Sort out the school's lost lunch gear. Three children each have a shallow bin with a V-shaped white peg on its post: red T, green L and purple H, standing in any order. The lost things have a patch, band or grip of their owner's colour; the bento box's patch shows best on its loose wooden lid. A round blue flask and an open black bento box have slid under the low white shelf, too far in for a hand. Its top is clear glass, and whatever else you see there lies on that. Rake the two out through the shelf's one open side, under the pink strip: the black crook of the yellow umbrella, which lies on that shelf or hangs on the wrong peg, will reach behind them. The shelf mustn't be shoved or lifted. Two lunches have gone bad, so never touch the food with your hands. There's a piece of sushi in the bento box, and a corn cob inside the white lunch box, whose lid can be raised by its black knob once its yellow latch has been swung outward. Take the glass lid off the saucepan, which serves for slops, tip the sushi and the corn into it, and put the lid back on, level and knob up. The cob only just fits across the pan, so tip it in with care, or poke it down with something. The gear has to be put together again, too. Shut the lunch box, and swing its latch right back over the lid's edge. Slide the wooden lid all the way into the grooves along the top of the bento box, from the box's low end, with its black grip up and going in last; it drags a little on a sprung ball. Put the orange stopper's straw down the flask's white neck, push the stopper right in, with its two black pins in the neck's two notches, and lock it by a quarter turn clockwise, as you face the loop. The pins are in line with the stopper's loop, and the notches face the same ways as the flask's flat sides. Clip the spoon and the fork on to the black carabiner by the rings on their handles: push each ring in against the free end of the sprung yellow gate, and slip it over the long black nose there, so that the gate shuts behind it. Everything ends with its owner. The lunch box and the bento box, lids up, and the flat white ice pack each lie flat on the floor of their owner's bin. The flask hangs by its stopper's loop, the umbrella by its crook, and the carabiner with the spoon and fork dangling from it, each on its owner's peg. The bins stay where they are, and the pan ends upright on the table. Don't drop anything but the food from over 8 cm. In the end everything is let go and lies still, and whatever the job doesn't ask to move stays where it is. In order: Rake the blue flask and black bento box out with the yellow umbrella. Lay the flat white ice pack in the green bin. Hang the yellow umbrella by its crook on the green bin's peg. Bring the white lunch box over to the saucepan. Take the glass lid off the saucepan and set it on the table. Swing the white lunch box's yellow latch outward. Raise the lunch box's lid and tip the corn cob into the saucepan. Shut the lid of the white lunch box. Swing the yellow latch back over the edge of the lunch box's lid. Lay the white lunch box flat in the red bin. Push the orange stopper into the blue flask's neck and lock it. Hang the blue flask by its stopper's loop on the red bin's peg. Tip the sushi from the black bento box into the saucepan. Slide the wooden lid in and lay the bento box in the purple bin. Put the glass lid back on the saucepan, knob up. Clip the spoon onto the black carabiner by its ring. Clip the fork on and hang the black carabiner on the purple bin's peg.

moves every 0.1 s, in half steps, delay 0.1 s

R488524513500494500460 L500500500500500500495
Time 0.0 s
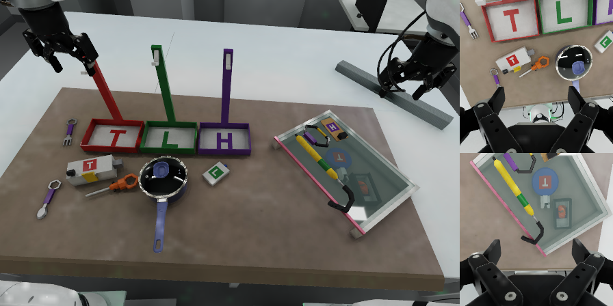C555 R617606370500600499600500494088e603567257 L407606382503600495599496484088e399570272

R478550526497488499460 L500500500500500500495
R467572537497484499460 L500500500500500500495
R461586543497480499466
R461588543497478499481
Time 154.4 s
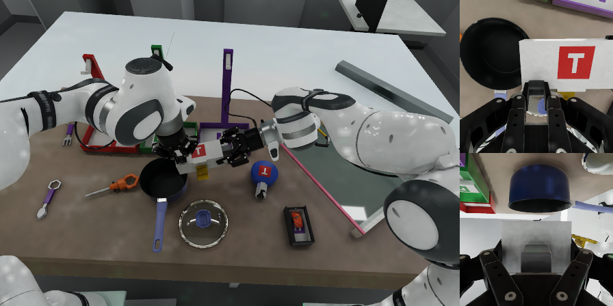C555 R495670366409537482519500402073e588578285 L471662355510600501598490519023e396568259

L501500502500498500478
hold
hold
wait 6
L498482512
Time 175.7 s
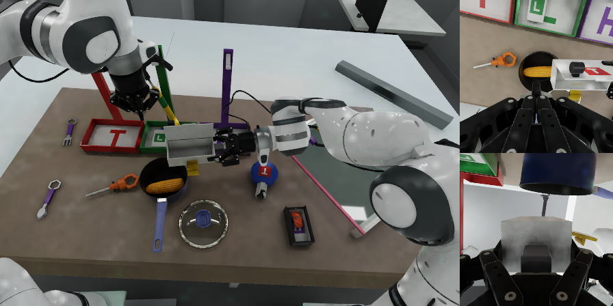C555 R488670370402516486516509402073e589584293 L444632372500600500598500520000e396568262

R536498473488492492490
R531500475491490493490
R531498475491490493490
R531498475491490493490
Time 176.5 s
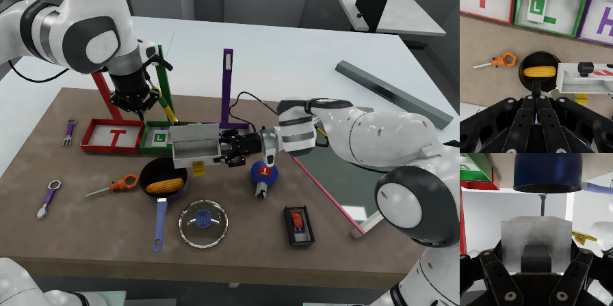C555 R492670368403516485516501401073e590583292 L444632372500600500598500520000e396568262

R516498481498490494490
R516498481498490494490
R514498486499494496490
R510498492
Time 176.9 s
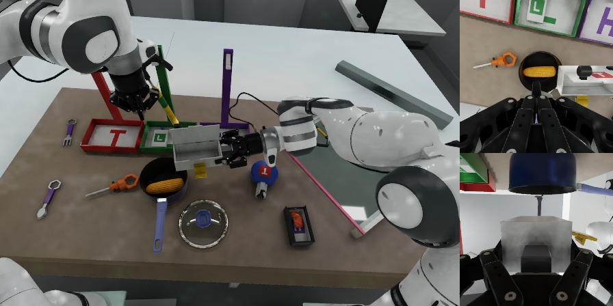C555 R493670367403517482519500402073e590583292 L444632371500600500598500520000e396568262

R504500494
R500502496
hold
hold
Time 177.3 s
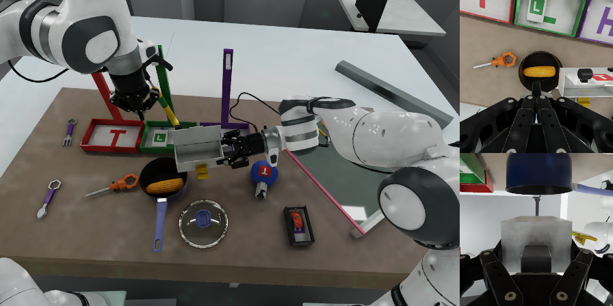C555 R494669366404518481520499402073e591582291 L444632371500600500598500519000e396568262

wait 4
L530502510
L558506516
L585510524
L577512525
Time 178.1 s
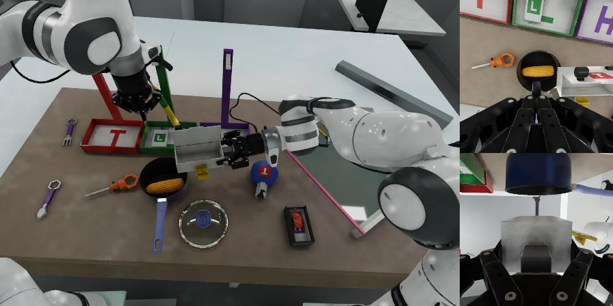C555 R494669366404518481520499402073e591582291 L447632371500600501598499518000e396568262

L585514535496494501500
L591512543496494501500
L602510550496494501500
L585508546497494503500
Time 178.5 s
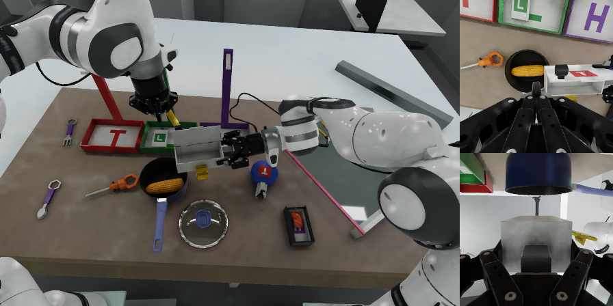C555 R494669366404518481520499402073e591582291 L458634372501600501599499517000e400569266

L590510546497494503500
L593510545497494503500
L602508545496494501500
L585508539496494501500
